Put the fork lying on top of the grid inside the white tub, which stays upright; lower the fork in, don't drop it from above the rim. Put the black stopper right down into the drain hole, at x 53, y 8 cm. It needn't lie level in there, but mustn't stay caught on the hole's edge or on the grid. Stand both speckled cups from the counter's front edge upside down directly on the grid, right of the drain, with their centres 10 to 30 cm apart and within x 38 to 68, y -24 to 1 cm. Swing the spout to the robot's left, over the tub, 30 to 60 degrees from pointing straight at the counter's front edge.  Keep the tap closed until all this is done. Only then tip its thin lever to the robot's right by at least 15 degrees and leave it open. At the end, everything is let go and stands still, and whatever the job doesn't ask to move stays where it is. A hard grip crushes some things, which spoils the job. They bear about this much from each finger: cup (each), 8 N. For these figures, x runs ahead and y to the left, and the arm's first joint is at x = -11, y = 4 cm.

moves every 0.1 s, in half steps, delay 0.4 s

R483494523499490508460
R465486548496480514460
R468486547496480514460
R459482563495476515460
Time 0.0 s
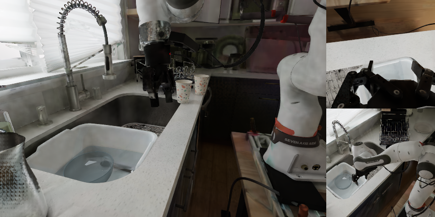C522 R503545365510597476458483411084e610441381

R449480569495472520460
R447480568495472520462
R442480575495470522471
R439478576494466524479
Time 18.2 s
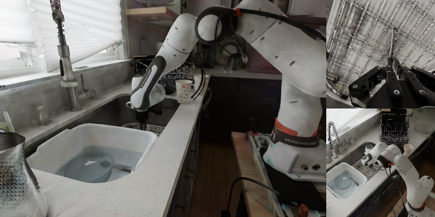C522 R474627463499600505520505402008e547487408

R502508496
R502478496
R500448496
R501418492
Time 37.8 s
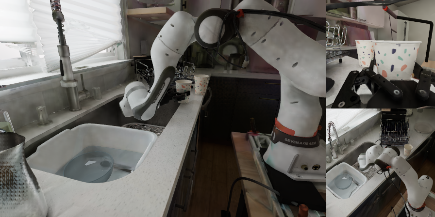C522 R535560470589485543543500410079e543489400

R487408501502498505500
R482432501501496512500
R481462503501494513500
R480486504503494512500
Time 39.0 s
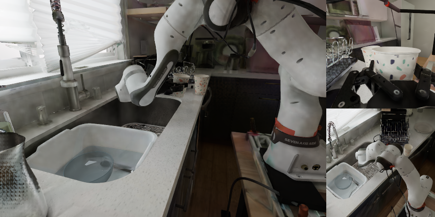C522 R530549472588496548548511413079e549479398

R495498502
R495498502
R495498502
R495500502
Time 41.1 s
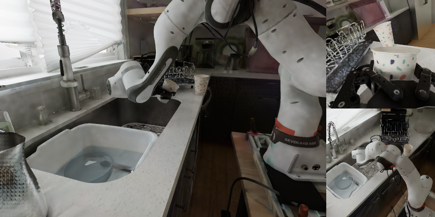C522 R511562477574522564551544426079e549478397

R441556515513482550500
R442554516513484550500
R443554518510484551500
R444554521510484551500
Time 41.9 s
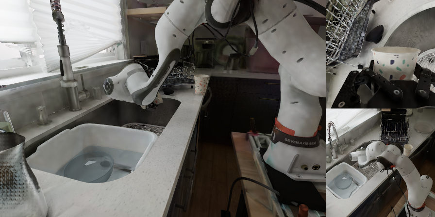C522 R486580483540543581529578444080e549478398

R445558524506482549500
R445558526505482548500
R445558524504480550500
R446558522502480549500
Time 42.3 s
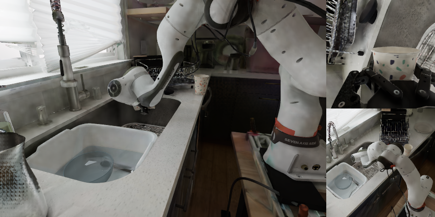C522 R477585486523547585515585449080e549478399

R447558520500480548500
R447556520500478548500
R445556519498478548500
R443558518499476546500
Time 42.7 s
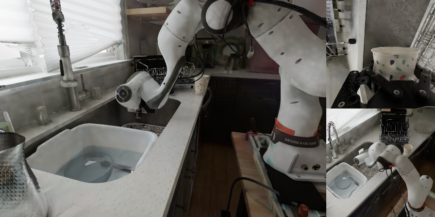C522 R466593489498548588495588452080e548482400

R441562513499476546500
R439566510500476544500
R430570499503474543500
R422572493504472544500
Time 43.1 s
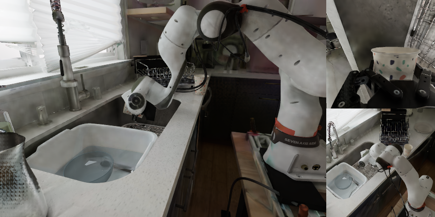C522 R459599491478545587480585451080e546486402

R431566493498480543500
R441558495491490544500
R467542505481506537500
R490526517473520532500
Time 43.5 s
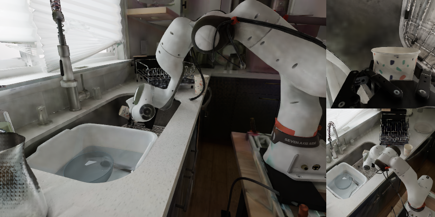C522 R450606491457536583468579448080e542494403

R511514529466528526500
R525510533463532525500
R529514528460532526500
R530514522459530528500
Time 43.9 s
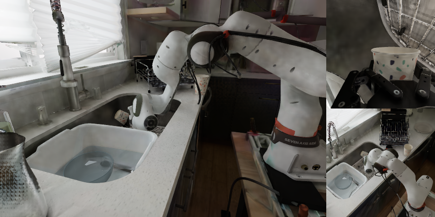C522 R443613490449532580453568443080e540502404

R529516513462530531500
R529516509465530535500
R529518504468532536500
R530518501473534536500
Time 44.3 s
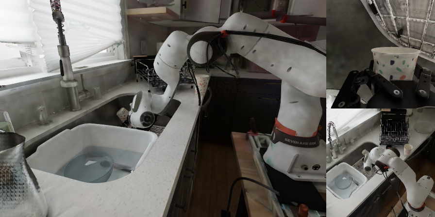C522 R446614495457539581435549442080e541502409

R532516497477534536500
R535512496481534533500
R535510496487528525500
R537510495489528524500
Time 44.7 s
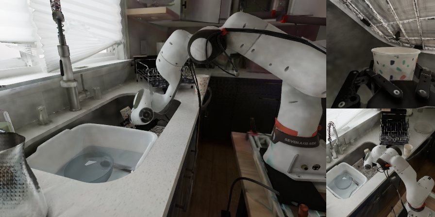C522 R448615497461544581418524448080e543501412

R540508494491528525500
R542508495492528523500
R537508495493520515500
R531506494495514506500
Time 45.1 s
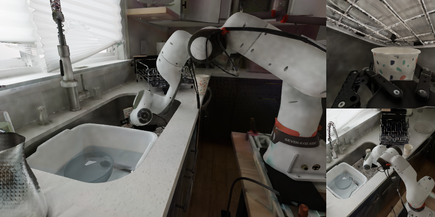C522 R450616497465543583410507458080e543502413

R528504497496510500500
R525502498496508498500
R525502498496506498500
R523502497
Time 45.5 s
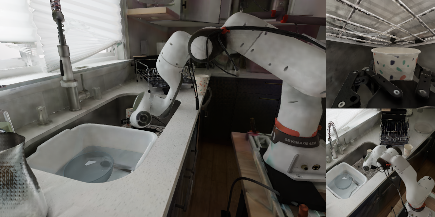C522 R452617496468542585406498465080e543502413

R521500496
R515500496
R508498497
R503498497
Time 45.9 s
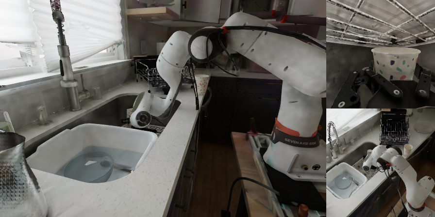C522 R453617497469543585406498467080e543501413

hold
hold
hold
hold
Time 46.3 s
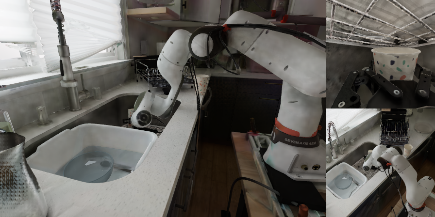C522 R455617496470544585405498468080e544500413

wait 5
R497502501501500498505
R497502501501500498505
hold
hold
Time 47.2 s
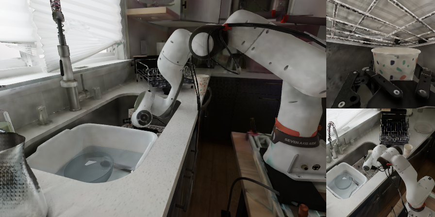C522 R455617496470544585405498468080e544499413

R497502501
R497502503
R497502503
R497502503
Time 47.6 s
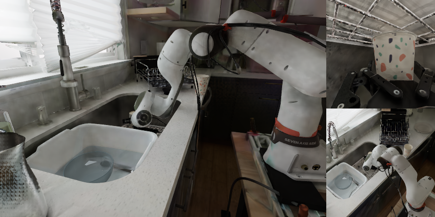C522 R455617496471544585405499468084e544499413

hold
R499504502
R501490494
R501476487
R506454476
R508430467
R519408454
R531394441
R536416450
R534442463e529428485
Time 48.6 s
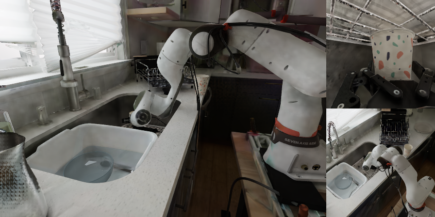C522 R454614495471544585405498468084e544497412

R535470476e523452493
R531486485
R526492492
R520490494
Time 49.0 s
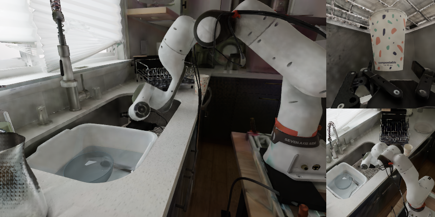C522 R454602490470543585405498468084e547489409

R513488495
R509488495
R503490497
R501496498
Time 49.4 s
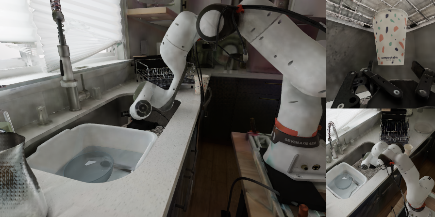C522 R457602488471544585405499469084e548485409

hold
R496502500
R495504502
R495504502
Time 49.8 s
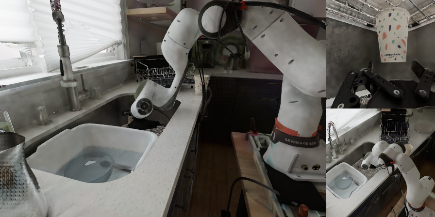C522 R458600488471544585405499469084e549483408

R497504503
R497504503
R497504503
R496504500
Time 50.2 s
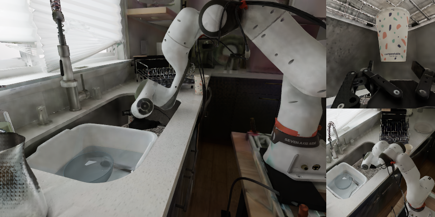C522 R458600488471544585405499468084e550482408

R496504500
R506470496495500498500
R517436492487502494500
R542400490477502487500
R568374485467502481500
R601368486462502478500
R624372488458500477500
R640390491457498478500
R646406493458496481500
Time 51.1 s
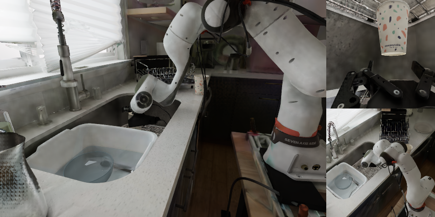C522 R460591488474550582405500470084e555476409

R636426495463494485500
R622442496467494490500
R604454494473494492500
R594462496476494496500
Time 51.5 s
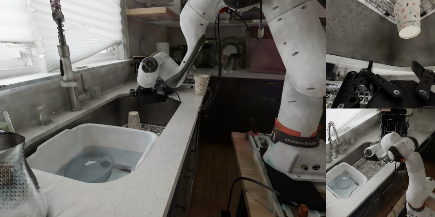C522 R476574491481568571405504470084e570461409

R586466499479492497500
R580468503480492500500
R560474498487494501500
R549478498490496502500
